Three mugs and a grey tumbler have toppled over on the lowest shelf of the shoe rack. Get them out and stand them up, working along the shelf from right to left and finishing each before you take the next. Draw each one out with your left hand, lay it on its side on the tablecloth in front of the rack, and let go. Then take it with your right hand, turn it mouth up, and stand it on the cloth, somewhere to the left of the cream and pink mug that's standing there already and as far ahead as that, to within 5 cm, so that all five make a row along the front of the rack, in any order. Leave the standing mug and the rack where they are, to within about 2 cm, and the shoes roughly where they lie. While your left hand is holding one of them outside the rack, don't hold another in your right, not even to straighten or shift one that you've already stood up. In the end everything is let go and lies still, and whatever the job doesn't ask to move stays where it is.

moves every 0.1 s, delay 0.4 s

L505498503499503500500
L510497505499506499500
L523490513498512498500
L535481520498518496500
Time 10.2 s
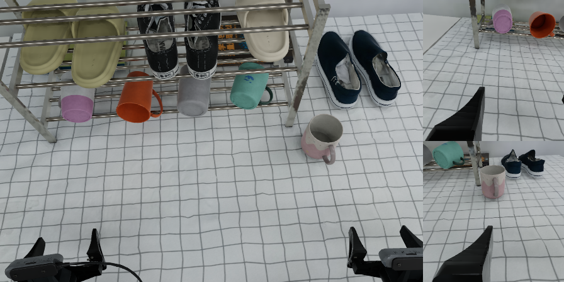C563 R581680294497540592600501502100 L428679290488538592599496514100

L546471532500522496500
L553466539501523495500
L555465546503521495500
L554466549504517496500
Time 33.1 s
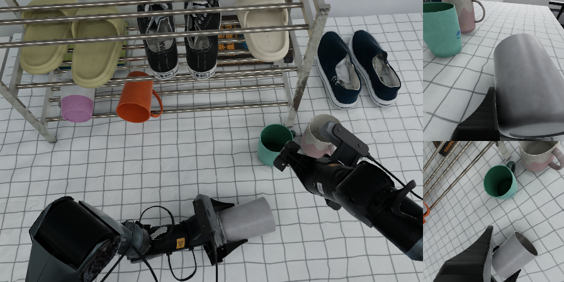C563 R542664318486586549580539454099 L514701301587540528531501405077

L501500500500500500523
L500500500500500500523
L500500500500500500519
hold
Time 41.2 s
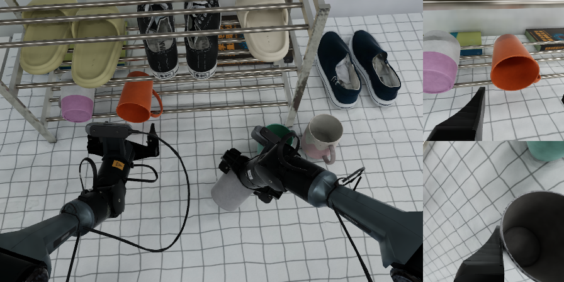C563 R514690326482593532583532453080 L452677352504539592600502495099

R481495535527479481490
R483508524520484487490
R486513513511490495490
R490514504506494498490
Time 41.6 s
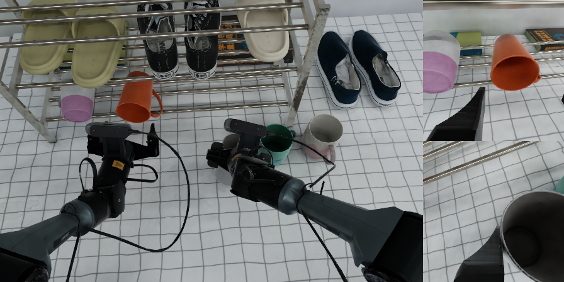C563 R512688340497579561598514487080 L452677352504539592600502495099

R491506500503496500490
R492501499502496501490
R493501498500496500490
R494501498500496500490
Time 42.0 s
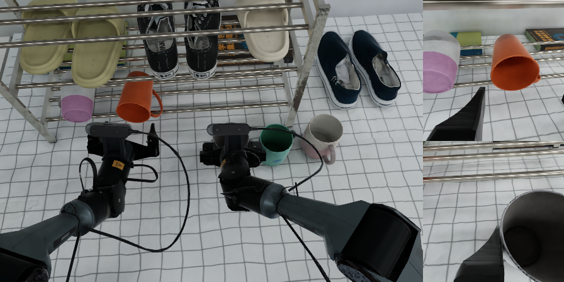C563 R509691348498566575600501502080 L452677352504539592600502495099

R494501498500496500490
R494502498500496500490
R494502498500496500490
R494501498500496500490
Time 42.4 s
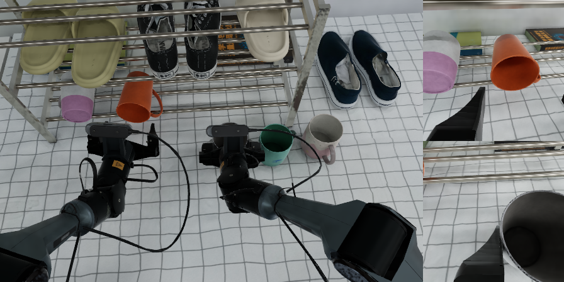C563 R508691349497565576600501503080 L452677352504539592600502495099

R494502498500497500490
R494502497500497500490
R494501497500497500490
R494501498500497500490
R494502498500496500490
R494502498500496500520
R494502497500497500520
R494502497500497500517
R494500498500497500500
R494499498500496500500
R494499498500496500500
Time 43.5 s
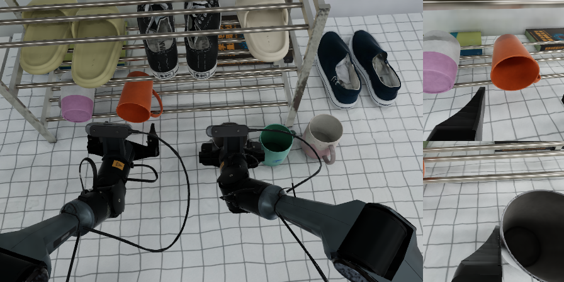C563 R508692349497565576600501503090 L452677352504539592600502495099

R494499498500497500500
R494494494500497500500 L500502505
R495488490500497500500 L500503511
R496474480500497500500 L500506522
R498459471 L499511530499500501500
R510446468502496496500 L500513533
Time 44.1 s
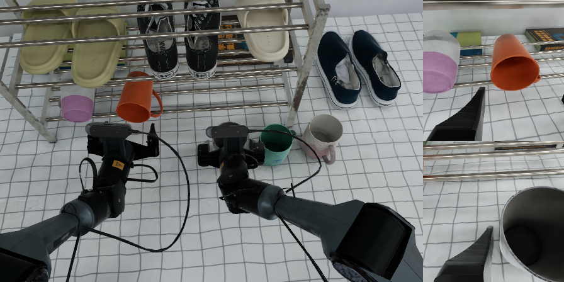C563 R508692349497565576600501503099 L452677353504538592600502495099

R522442469502495491500 L501513531
R545450481502491481500 L502513530
R563460492502488473500 L502513529
R574470496500486467500 L501512524
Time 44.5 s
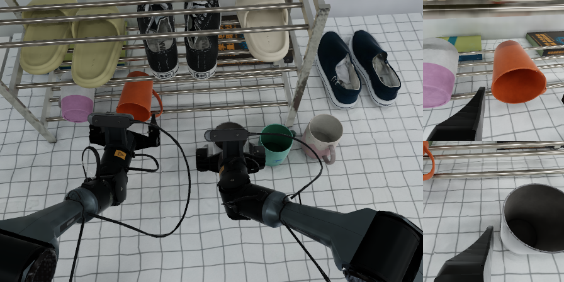C563 R507686342496566575600500505099 L452677360504537593600503495099

R579475497499486465500 L501511519
R579478492497485464500 L500510510498500499460
R578480488496484464500 L500509504498500499460
R570484485495485468500 L500508501498500499460
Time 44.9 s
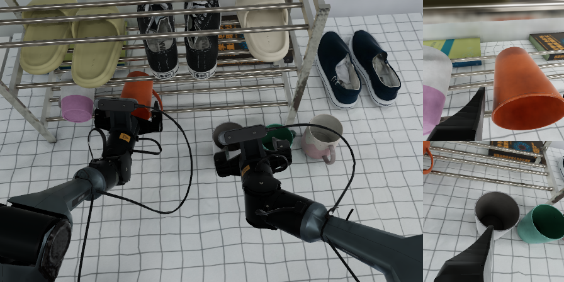C563 R522671337502565576597480514099 L452680371504537593600504495099

R562487483494486471500 L500507500498500499460
R544491486495489479500 L500507500498500500460
R530493489497492485500 L500507500498500500460
R515494494499495492500 L500502497
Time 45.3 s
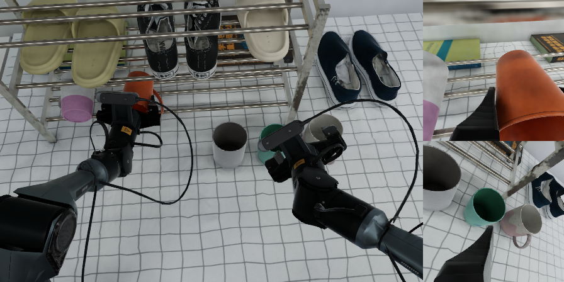C563 R548665334516565574579446530099 L452681374504537593600503495078

R507494498501497497500 L500496493
R502495499 L499490472
R501495500 L497484452
R500495500 L505488437500500499490
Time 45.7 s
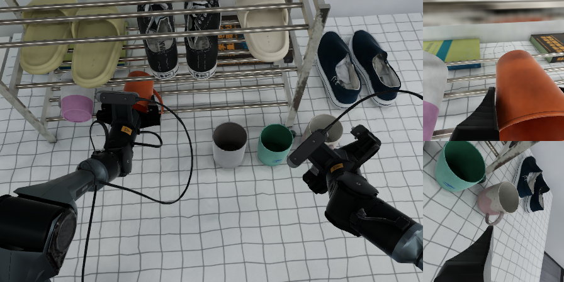C563 R562664330523566572560432542099 L452681374504537593600503495078

R500494500 L514492432501501498490
R500494500 L529504437502502498490
R500494500 L539513444502502497490
R500495500 L547517451502502497490
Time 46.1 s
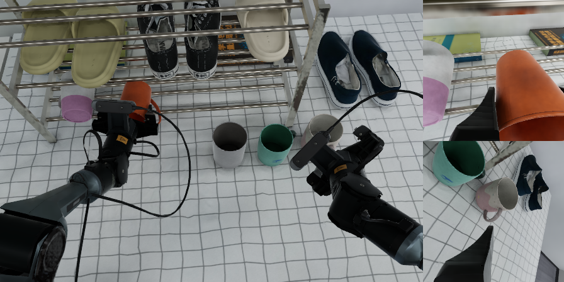C563 R564664330524566571558431543099 L452679364504541591600503494078

R500495501 L549516453502503497490
R500495501 L551515454502503497490
R500495501 L552515454502504497490
R499495501 L555512455502505497490
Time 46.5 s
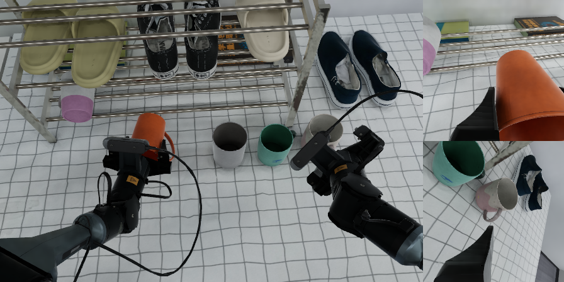C563 R564664330524566572558431543099 L463683343509543590599501489078

R499494500 L555510456503505497490
R499495500 L555508459503505496490
R499496501 L556505462503505496490
R499496501 L540512474503503496490
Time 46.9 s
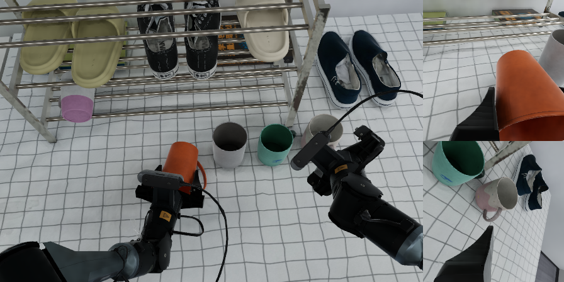C563 R564664330524566572558431543099 L482689327517543589598499482078

R499496501 L524519484503501497490
R499496501 L508519494503499498490
R499496501 L502515499503498498490
R499496501 L502508500
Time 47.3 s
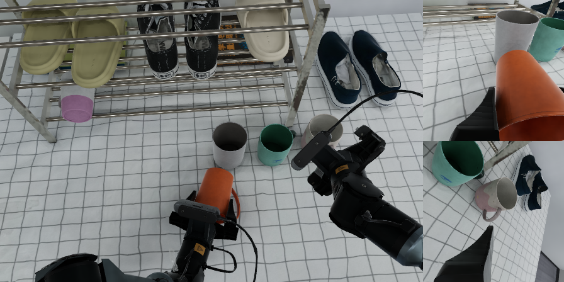C563 R564663330524565572559431543099 L501693313525542587596497473078

R499496501 L501506499
R499496501 L500505498
R499497501 L500505498
R499497500 L500505498
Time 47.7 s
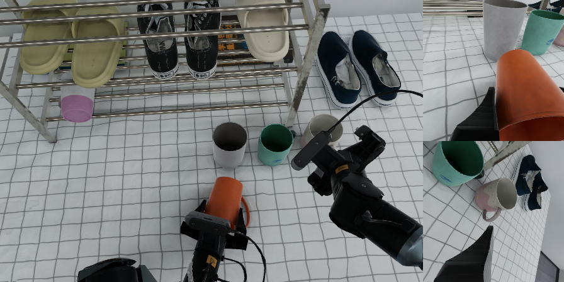C563 R564663330524565572559431543099 L505698311526539589596495474078

R499498500 L500505498
L500505498
L500505498
L500505498
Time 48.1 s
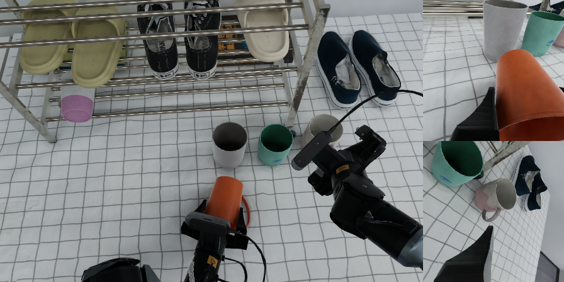C563 R564663329524565572559431543099 L505698311526538589597495474078

L500504498
L500504498
L500504498
L500504498
L500504498499501501523
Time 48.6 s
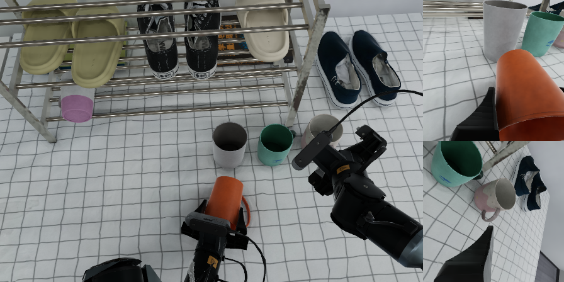C563 R564662329524565572559431543099 L505698311526537589597495474078

L500504498499501501523
L500504498499501501519
hold
hold
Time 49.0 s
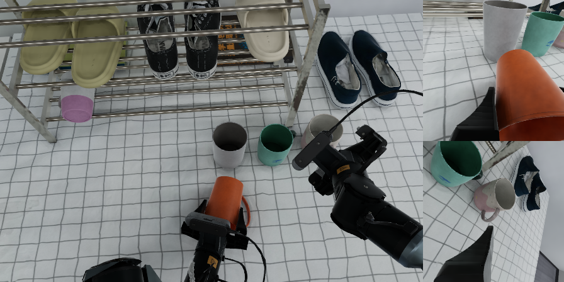C563 R564662330524565573558431542099 L505699311526537589597495474079

hold
hold
L497495497
L497489494
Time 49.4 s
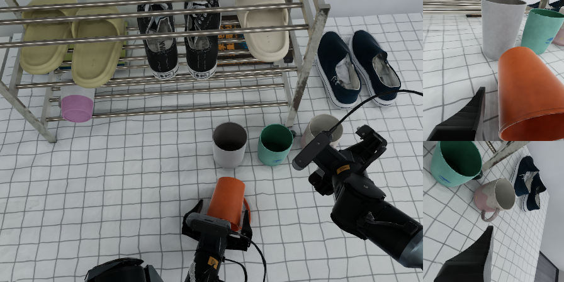C563 R564662330524565573558431543099 L506700310526538589596495474099

R495501501498497497500 L493473487
R489502501497493495500 L490459482
R473505500493484487500 L478452497499497499500
R459508500489476481500 L467452515498495498500
R443512495485467474500 L456462537497494497500
R436516490483462469500 L449472550497493497500
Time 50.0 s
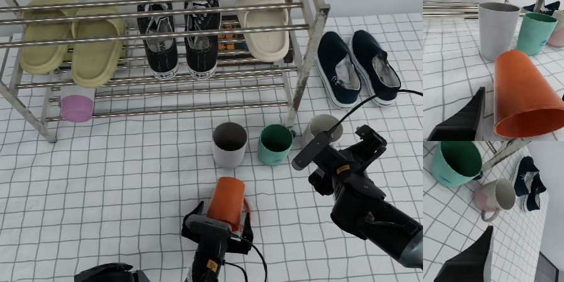C563 R564662329523565573557430543099 L506695307528538588596494472099

R432519483483458466500 L443481552498493498500
R432521479484457464500 L440484549499493498500
R434523471485456464500 L435486542500493499500
R436525466486455465500 L432488538500492500500
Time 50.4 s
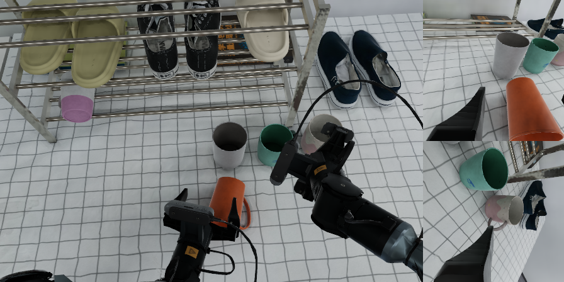C563 R549664329515568572526427564099 L496680313524539589597490478099

R441527459486454465500 L429491532501492501500
R444529456486454465500 L427493529501491502500
R456529457487459468500 L425495524502491502500
R466528459489464471500 L423496521502490503500
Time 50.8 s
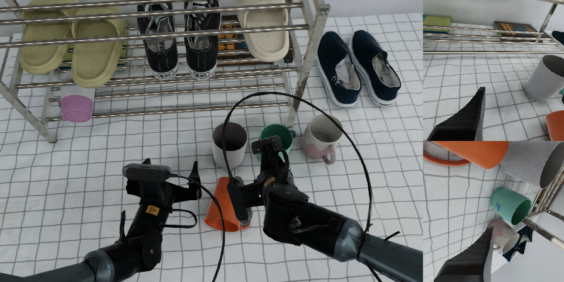C563 R527670322507575566463440571099 L475675329516541590598488488099

R480523468492475478500 L423497517502490504500
R490518476494483483500 L422499516502490504500
R497511487496492490500 L433502522502492504500
R500507493497497494500 L444503528503494503500
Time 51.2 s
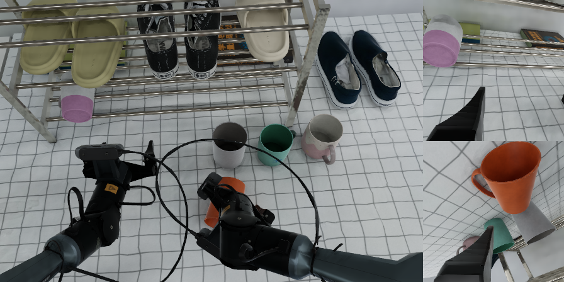C563 R509678309502581558415471545099 L450674339505540591599489499099

R501504496498500496500 L466500529504497502500
R501504497498501497500 L481498526504498501500
R501504497498501497500 L492495517503499500500
R501504497498501497500 L495494509503499500500
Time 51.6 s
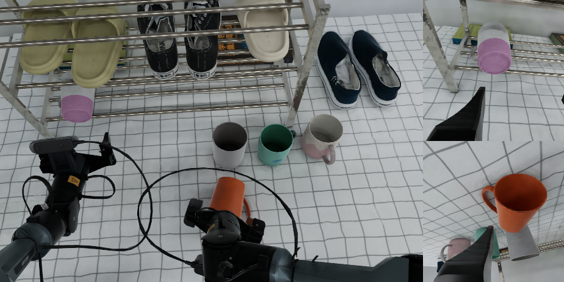C563 R505683302504584554405486528099 L426676345493541591599493510099

R501504497499501497500 L496493505503499500500
R501504497499501497500 L496494503
R501504497499501497500 L497493503
R502504497 L497493503503499500500
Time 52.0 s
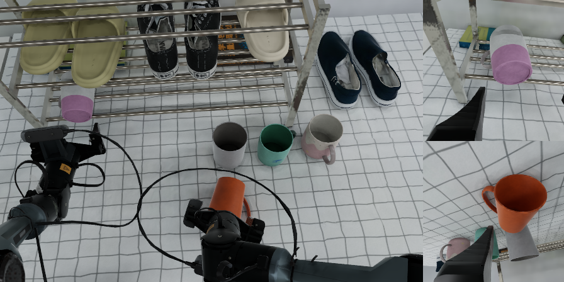C563 R505683302504584554405487527099 L420678351491540591599494512099

R502504497 L497493503
R502504498 L496493503
R502504498 L496493503
R502504498 L496493503
R502504498 L497493503
R502504498 L497494503
R501503498 L497493503
R500501498 L496493503
L496493503
L496494503
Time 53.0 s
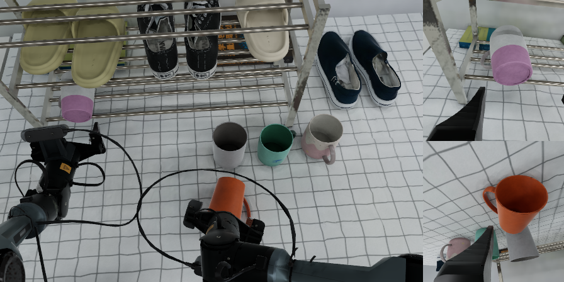C563 R505683302505584554405488527099 L420678351491540591599494512099

L496494503
L496493503
R500507503500498500500 L497493503
R500513506500497500500 L497493503
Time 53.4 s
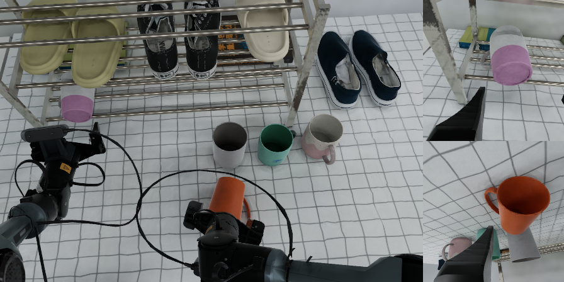C563 R505684301507584554405490528099 L420678351491540591599494512099

R501524511500496500500 L497493503
R501533516500496500500 L496493503
R501537519501497500500 L496493503
R501537519 L496493503
R501531517 L496493503
R501526514 L496493503
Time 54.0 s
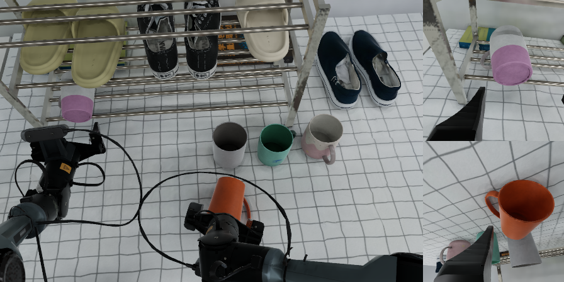C563 R505688302506585553404491526099 L420678351491540591599494512099

R501516509500499501460 L497494503
R501509506500499501460 L498496502
R501504503500499501460 L498497501
R501503503500499501460 L498497501
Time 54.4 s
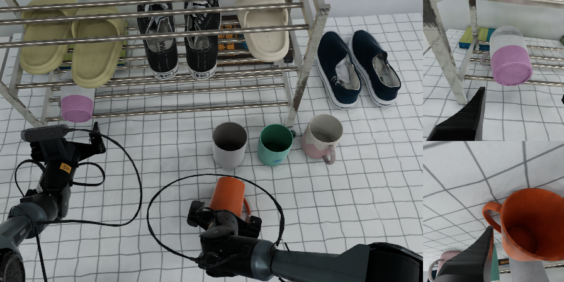C563 R506699307506584554404491525099 L420678352491540591599494512099

R502503503500499500460 L498497501
R502503503500499500460 L498497501
R502496503 L498497501
R501488502 L498498501
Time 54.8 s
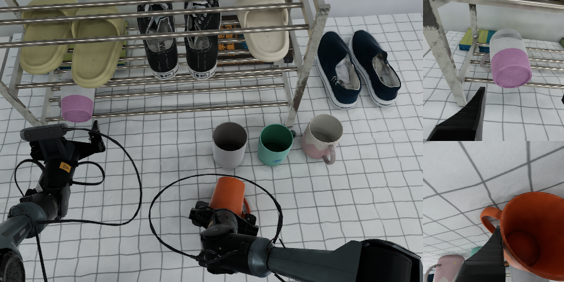C563 R505701308506584554404491525079 L420677352491539592599494512099

R492475503502511511490 L498498501
R484462504504524521490 L498498501
R475459508506537533490 L498498500
R470463511507544539490 L499499500
R470471513507547543490
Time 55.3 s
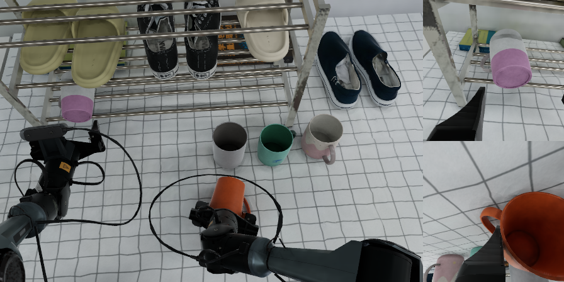C563 R505701308506585553403491525079 L420677352491539592599494512099

R471476516507548544490
R473480520508548543490
R474481524508547543490
R477481528508546544490
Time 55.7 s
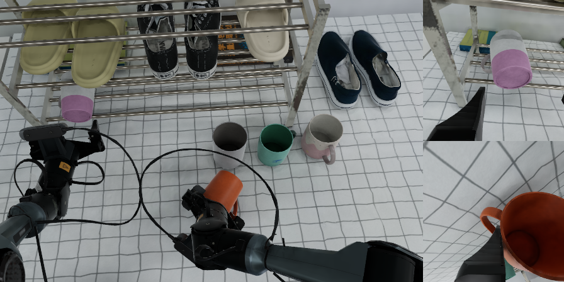C563 R498692310501583556428461558079 L419677352491538592599494512099

R479481531508546545490
R481482535509546545490
R483483539509546546490
R487484544509545546490
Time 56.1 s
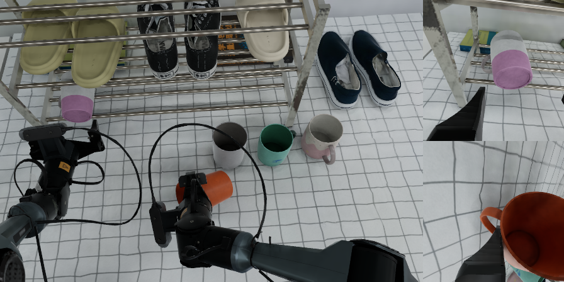C563 R489689315497578563492437577079 L419677352491538592599494512099

R490485547509545547490
R493486551510544547490
R494487553510544547490
R497499544509534537490
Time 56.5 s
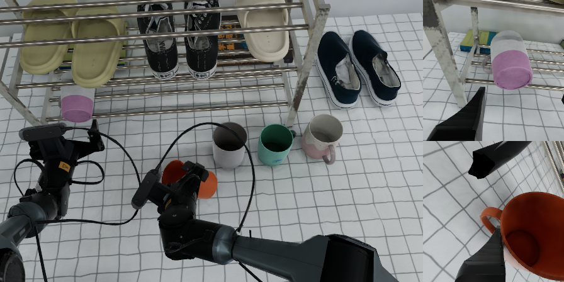C563 R481687324496571570559445559079 L419677352491538592599494512099

R500510534508525527490
R501512521506514515490
R500509513505506508490
R500504508503501503490
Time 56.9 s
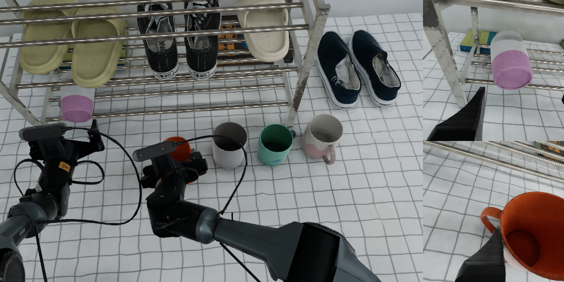C563 R477688339500564577597483514079 L419677352491538592599494512099

R501503506
R501503504
R501503504
R501503504
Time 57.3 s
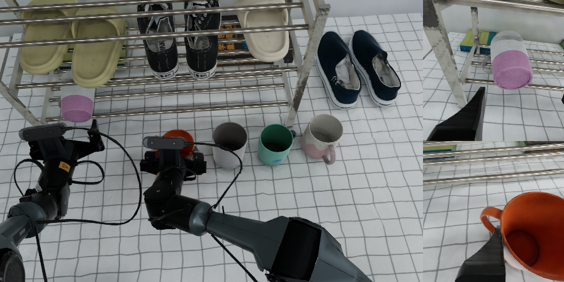C563 R477691344503560580600500496079 L419677352491538592599494512099

R501503504
R501503504
R501503504
R502503504
R502502503
R502502502
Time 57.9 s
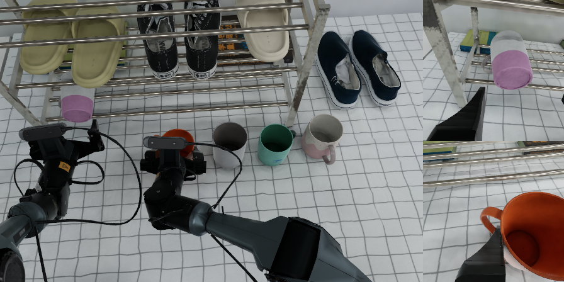C563 R477691345503559581600501496079 L419677352491538592599494512099

R502502502
R502503502
R502503502
R502502501
